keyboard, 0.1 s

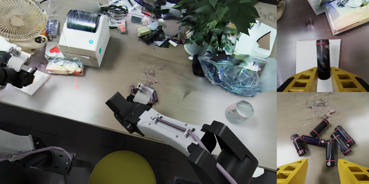R 56 646 269, 26 68 69, 92 5 -40, 43. L -426 633 360, 15 86 49, 93 6 -38, 17. Camera 698, 6 90 43, 100 -7 0

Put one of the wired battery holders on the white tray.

R> f3 L> f5 x14
